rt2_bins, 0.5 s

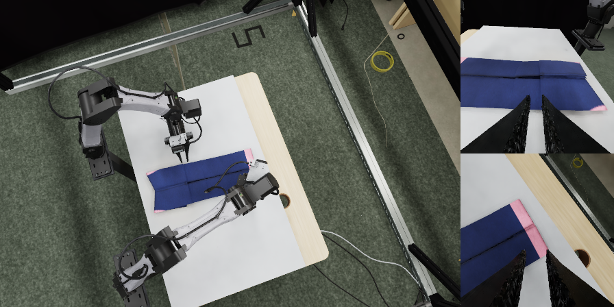R 529 -60 76, 32 39 -86, 81 -58 4, 33. L 313 96 67, -10 -87 -49, -100 8 5, 20. Camera 383 -209 1218, 8 23 -97, 94 -33 0

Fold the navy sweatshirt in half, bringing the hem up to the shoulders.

0 140 131 118 136 127 143 169 128 128 127 128 129 128 202
